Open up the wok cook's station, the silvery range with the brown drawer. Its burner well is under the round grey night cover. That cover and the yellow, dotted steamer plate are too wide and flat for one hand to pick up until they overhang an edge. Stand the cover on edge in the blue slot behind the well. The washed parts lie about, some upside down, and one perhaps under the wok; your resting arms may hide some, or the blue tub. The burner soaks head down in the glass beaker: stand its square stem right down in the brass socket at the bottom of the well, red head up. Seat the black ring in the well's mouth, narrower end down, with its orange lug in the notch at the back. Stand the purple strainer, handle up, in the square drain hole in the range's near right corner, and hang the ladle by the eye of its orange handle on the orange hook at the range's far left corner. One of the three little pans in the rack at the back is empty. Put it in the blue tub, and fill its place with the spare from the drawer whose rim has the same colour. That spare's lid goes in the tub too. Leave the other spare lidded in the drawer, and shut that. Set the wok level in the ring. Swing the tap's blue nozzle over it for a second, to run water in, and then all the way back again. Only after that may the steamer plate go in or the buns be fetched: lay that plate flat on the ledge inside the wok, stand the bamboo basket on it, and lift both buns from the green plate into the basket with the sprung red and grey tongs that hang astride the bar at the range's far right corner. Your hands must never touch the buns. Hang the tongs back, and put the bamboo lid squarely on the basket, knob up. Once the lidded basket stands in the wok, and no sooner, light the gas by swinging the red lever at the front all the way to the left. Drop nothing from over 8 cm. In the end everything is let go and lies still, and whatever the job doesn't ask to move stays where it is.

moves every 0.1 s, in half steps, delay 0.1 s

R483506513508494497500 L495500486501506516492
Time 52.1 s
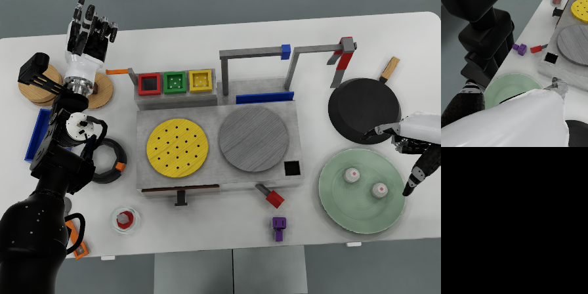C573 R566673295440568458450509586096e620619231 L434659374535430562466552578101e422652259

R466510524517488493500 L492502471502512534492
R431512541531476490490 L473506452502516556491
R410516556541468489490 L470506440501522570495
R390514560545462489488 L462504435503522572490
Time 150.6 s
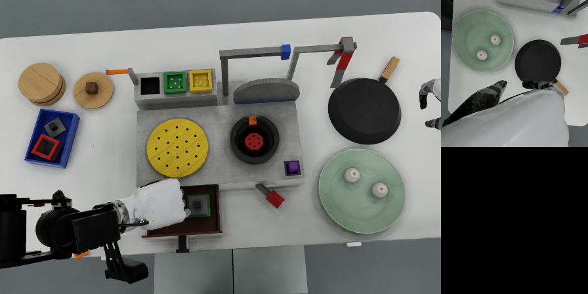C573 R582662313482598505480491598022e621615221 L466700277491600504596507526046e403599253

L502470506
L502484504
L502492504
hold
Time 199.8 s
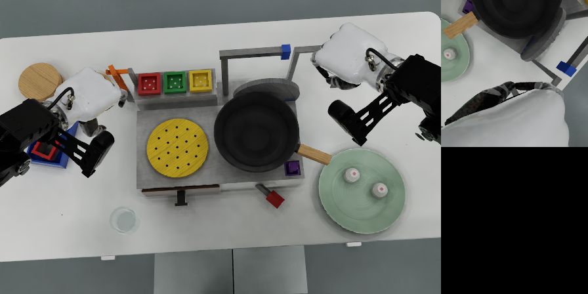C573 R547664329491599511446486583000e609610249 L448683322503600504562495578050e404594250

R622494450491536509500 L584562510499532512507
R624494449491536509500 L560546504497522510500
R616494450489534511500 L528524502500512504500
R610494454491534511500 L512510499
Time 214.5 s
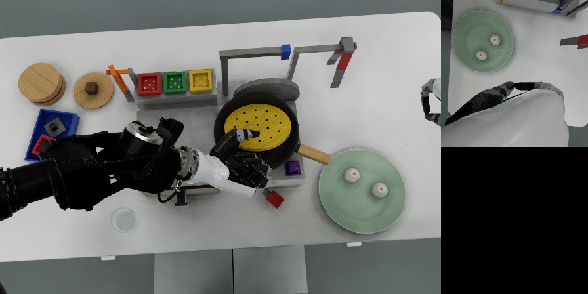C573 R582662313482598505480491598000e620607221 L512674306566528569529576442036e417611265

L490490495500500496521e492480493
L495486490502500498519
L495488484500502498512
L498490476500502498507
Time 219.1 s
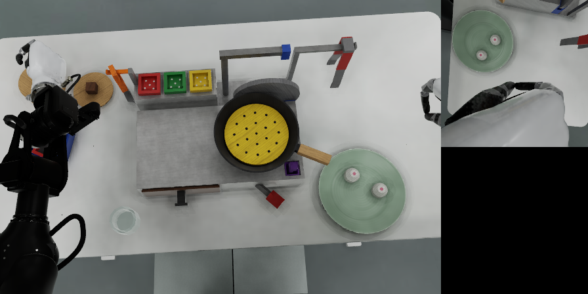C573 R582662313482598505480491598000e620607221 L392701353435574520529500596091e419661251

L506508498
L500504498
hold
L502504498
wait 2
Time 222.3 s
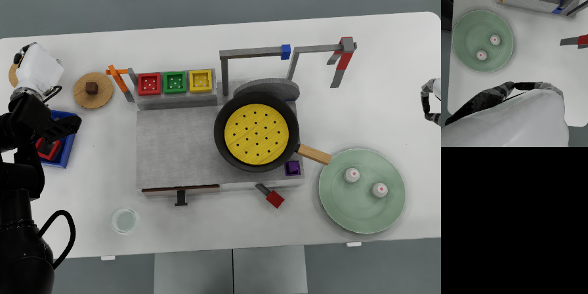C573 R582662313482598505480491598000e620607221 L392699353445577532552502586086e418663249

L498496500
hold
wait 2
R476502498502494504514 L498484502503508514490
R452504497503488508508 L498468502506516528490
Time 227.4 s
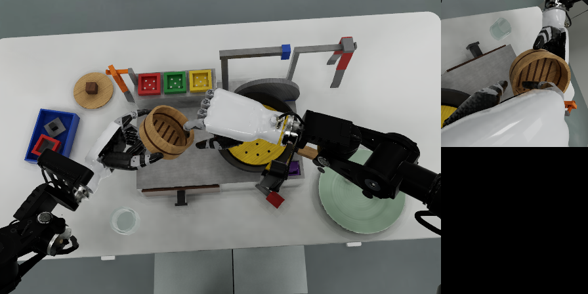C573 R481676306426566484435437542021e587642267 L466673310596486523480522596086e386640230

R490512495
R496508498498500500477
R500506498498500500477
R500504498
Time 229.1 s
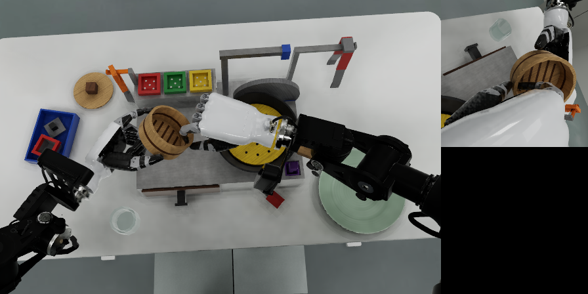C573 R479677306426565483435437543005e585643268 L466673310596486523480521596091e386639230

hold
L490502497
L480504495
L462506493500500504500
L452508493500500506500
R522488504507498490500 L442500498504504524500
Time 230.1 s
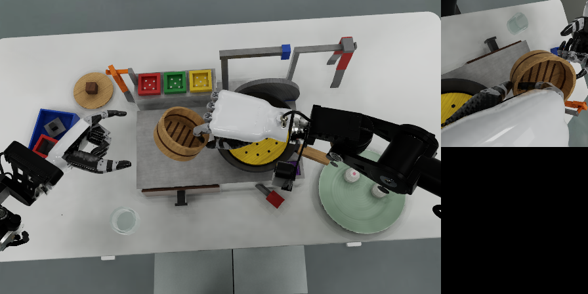C573 R490674306441580486422448534005e592632267 L450674309597518513485511598091e382626225

R620476526534496450500 L431468517513518569500
R617496522531498452500 L430466519515518571500
R611506524529498456500 L430464519517518571500
R579508516520498469500 L433464517515518569500
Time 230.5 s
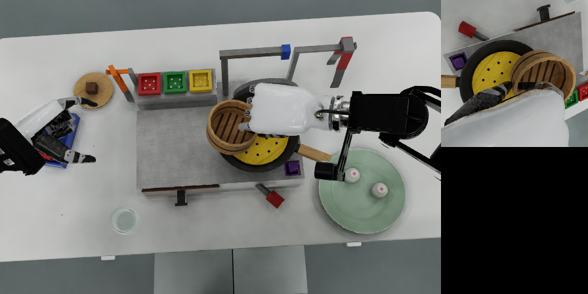C573 R516674310478597506405477520005e601616260 L434669311572570503500496600091e381614222

R547504511513500483500 L437468516513518567500
R522502506505500492500 L439468516514518565500
R508498503 L443470516514516563500
R502498502 L459476511511512545500
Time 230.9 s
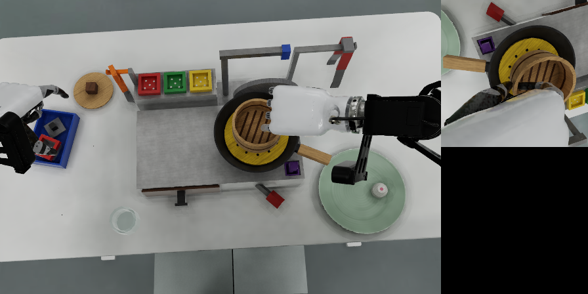C573 R522675311485598511403483519005e603613258 L420665314530595503516492598091e381610222

L479482507506510526500
L492492503503504512500
L500494502
hold
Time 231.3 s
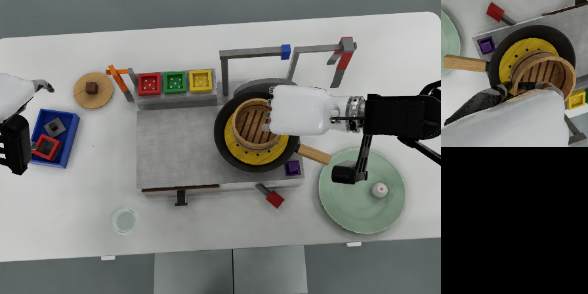C573 R522675311485598511403483519004e603613258 L417663314519598505521491597091e382609222

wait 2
R500502502
R500508502
R500518502
R500526500500500500500
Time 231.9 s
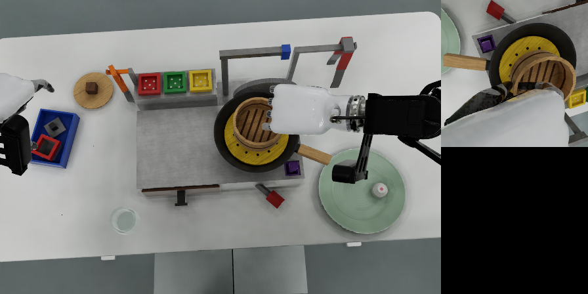C573 R522675311485598512403483519004e603613258 L417663314519598505521491597091e382609222

R500526498
R498526496
R498520496
R498514496
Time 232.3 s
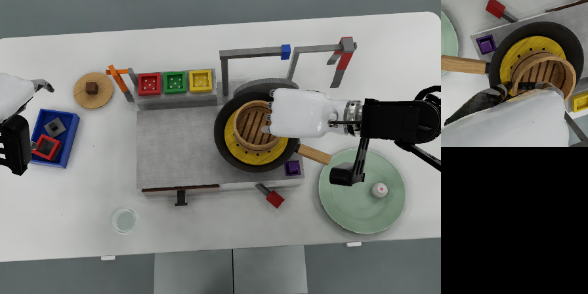C573 R523680311485598512403483519004e603615258 L417663314519598505521491597092e381609222

R498508498500500500517
R498506498500500500517
R498504498500500500509
R498504498
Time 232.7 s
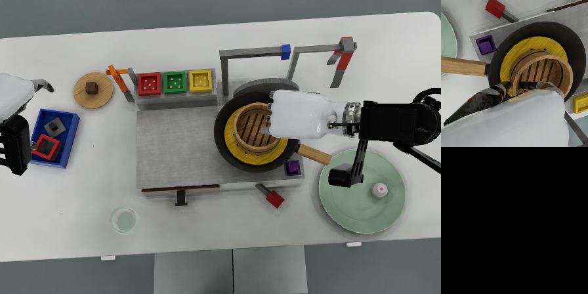C573 R523680312485598512404483520011e603615258 L417663314519598505521491597092e381609222

R498504498
R498504498
hold
hold
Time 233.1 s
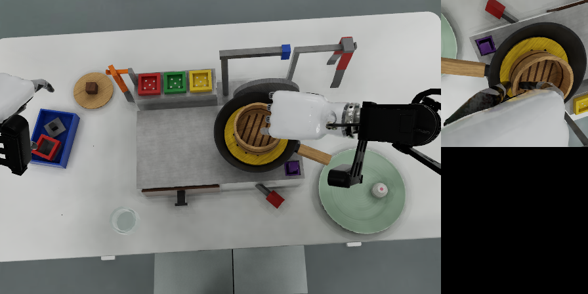C573 R522681311485598512403483520011e603615259 L417663314519598505521491597092e381609222

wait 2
R500488500
R500478498
R506462504498502500500
R511452509498506498500
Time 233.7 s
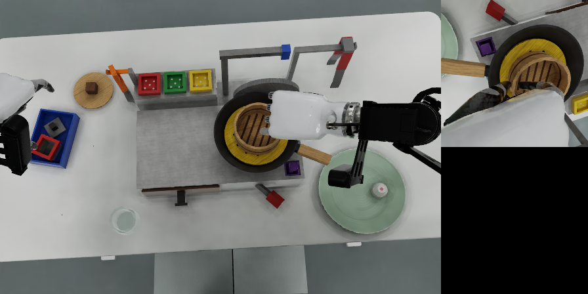C573 R522679311485598511403483520011e603614258 L417663314519598505521491597092e381609222

R534454526486522493505
R551460540475534488505
R558464556468548494514
R552466558462556501514
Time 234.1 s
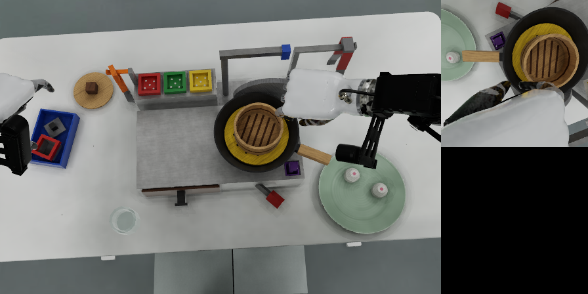C573 R530672316492600498409493540015e603610258 L417663314519598505521491597092e381609222

R554470564465558516519
R553470572472560528515
R573482577480562533519
R585488578486562535514
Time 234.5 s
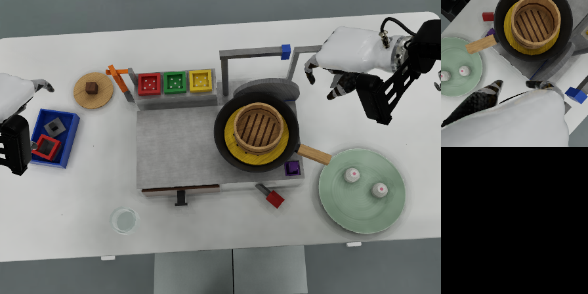C573 R543665332469593481438495578039e602611259 L417663314519598505521491597092e381609222

R597498579488564535514
R599508577488566535511
R571532567488560531508
R544552559488552527505
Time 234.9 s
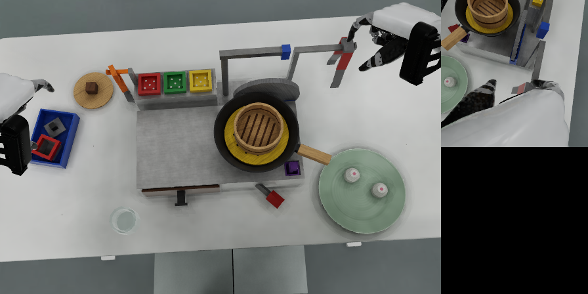C573 R560665348441581496482491598052e604618258 L417663314519598505521491597092e381609222

R505554536491530517500
R483548517493514510500
R476528506498504506500
R482518501
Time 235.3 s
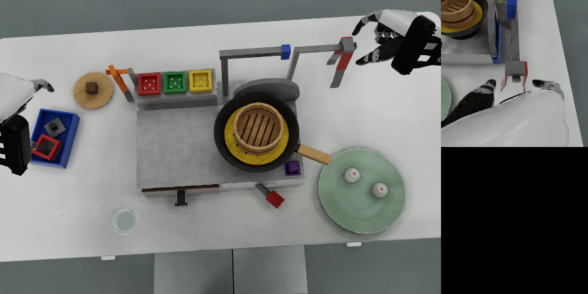C573 R560674353434575502497495600052e603624260 L417663314519598505521491597092e381609222

R490506501
R496500500
hold
R500496502
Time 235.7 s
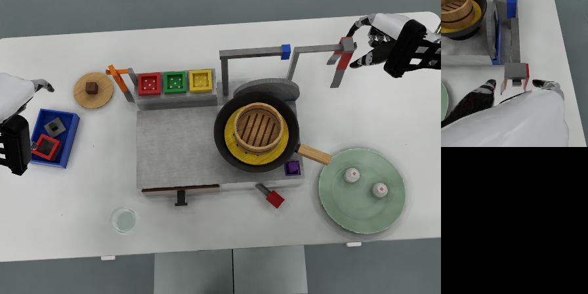C573 R558675353434575501497495600052e602625260 L417663314519598505521491597092e381609222

R502496502
R500496502
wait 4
R498504500
R496510500
R492522499
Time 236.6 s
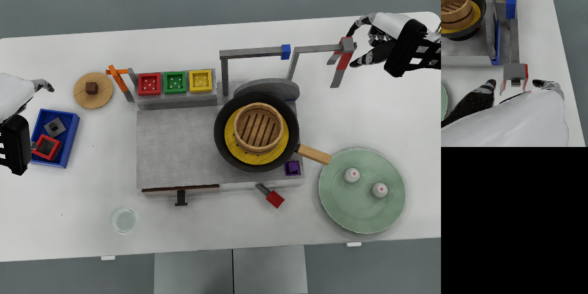C573 R558676353433575502497495600052e602626260 L417663314519598505521491597092e381609222

R488528499
R488532499
R490532499
R492526497
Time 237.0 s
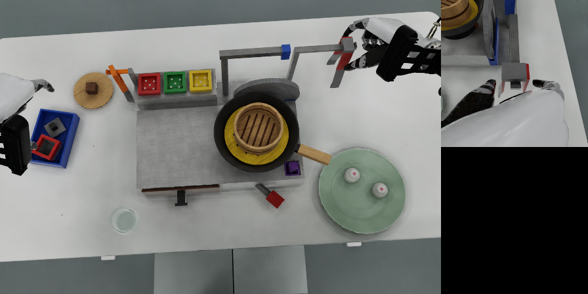C573 R556680354433574502497494600052e601628261 L417663314519598505521491597092e381609222

R494518498
R498510498498500498476
R498506498498500498476
R498504498498500498488
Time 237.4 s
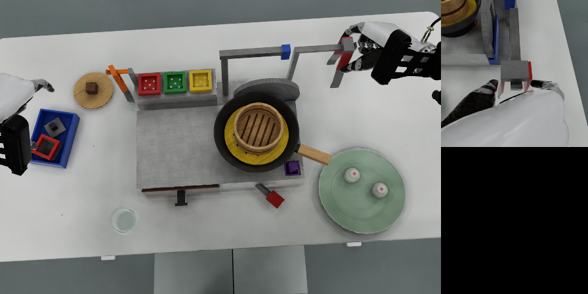C573 R555682354433575502497495600040e600629261 L417663314519598505521491597092e381609222

hold
hold
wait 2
R500496500
R502490500
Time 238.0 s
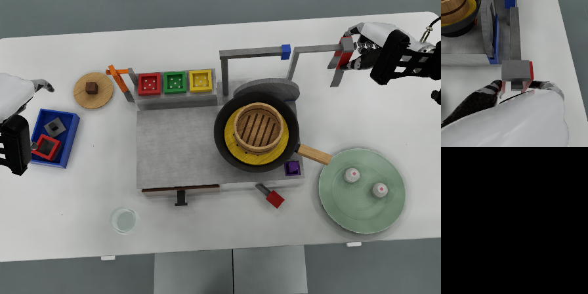C573 R555683353434575501497496600033e600628261 L417663314519598505521491597092e381609222

R512486501
R524484504
R540490505
R548496505
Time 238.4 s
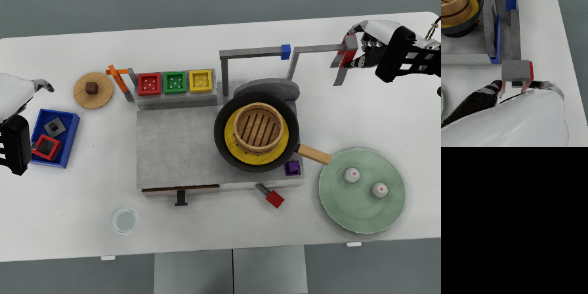C573 R558680353434575501496496600033e601627261 L417663314519598505521491597092e381609222

R540498503
R528500502
R514500501
R508502501
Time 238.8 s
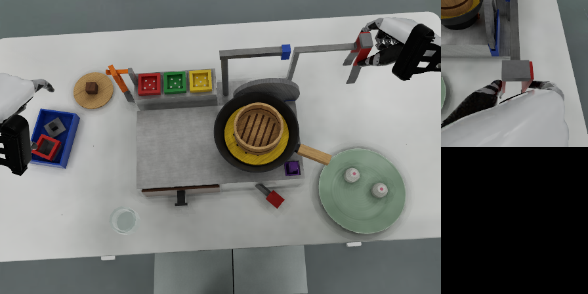C573 R564680354434575501497496600033e601627261 L417663314519598505521491597092e381609222

hold
hold
R512502499
R524502498
R531502480502500500500
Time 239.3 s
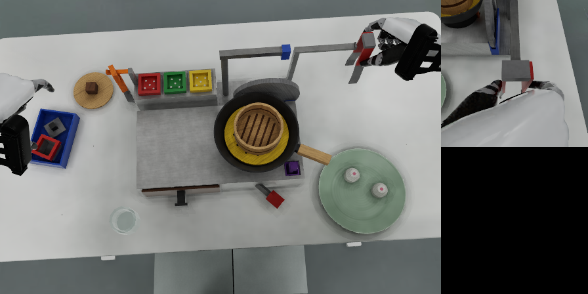C573 R566680354434575501497496600033e603627259 L417663314519598505521491597092e381609222

R535500464
R525500430500498500500
R513496405
R504498380500498500500
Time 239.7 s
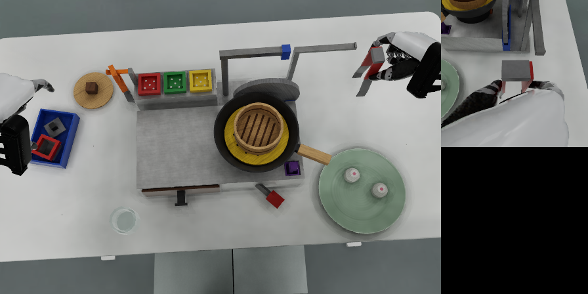C573 R568680341434575500494495600033e610624250 L417663314519598505521491597092e381609222

R501498372
R495504371498500498500
R493508373
R494514387498500500500
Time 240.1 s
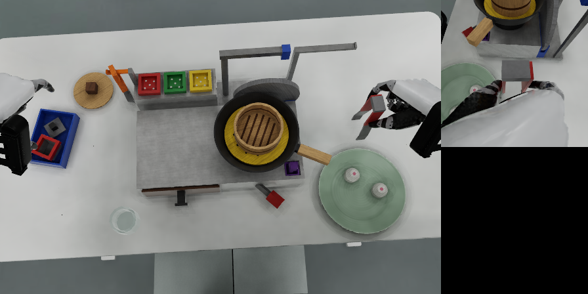C573 R564681315434575499492495600033e619617232 L417663314519598505521491597092e381609222

R495520397500498502500
R499520430
R503516458502500500500
R505508484
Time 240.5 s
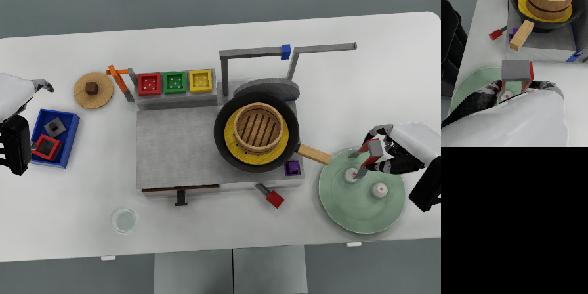C573 R563684301433574499491494599033e621613223 L417663314519598505521491597092e381609222

R502504494
hold
hold
R502506500
R504512500502498498500
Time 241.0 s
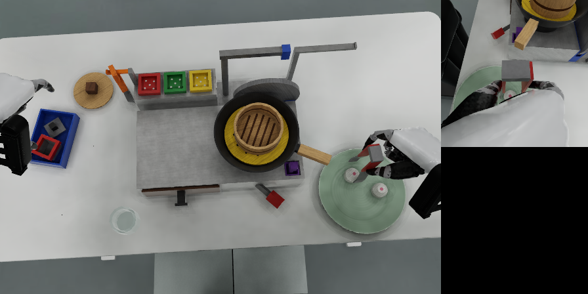C573 R563685300433575499491493599033e621613222 L417663314519598505521491597092e381609222

R502522498
R500526500502496500500
R498530498
R498530500
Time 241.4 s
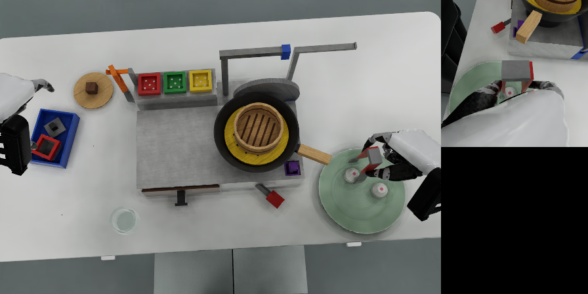C573 R564690300434575499489492599033e621615224 L417663314519598505521491597092e381609222

R498522498
R498514498
R498508500498500500486
R498504500498500500486
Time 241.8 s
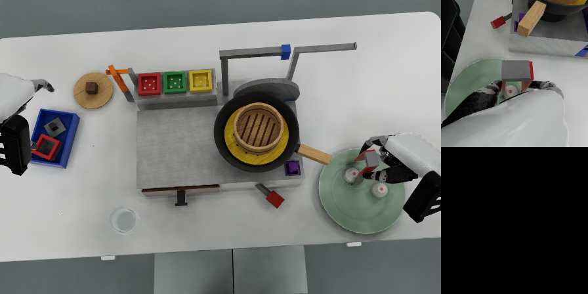C573 R564693300434575498488493599029e621617226 L417663314519598505521491597092e381609222

R500500502500500500494
R500500502500500500494
R500500502500500500494
R500488502500500500504
R500478500
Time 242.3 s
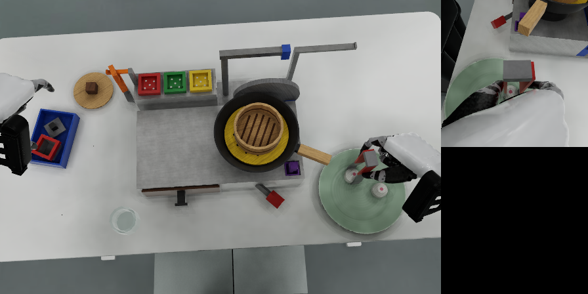C573 R564693300434575497488493599028e621617226 L417663314519598505521491597092e381609222

R502464502
R502458502
R502464502
R504474502
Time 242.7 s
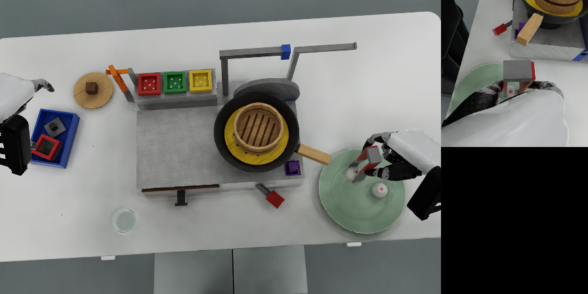C573 R563686299434575497488493599028e621614223 L417663314519598505521491597092e381609222

R504486502
R502492502
hold
hold
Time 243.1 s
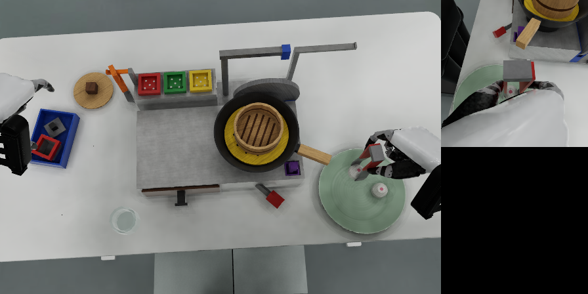C573 R564684300434575497488493599028e621613222 L417663314519598505521491597092e381609222

hold
R499476520500506500500
R497456538500512500500
R480426555500514500500
R466408562498514500500
R436402556500506500500
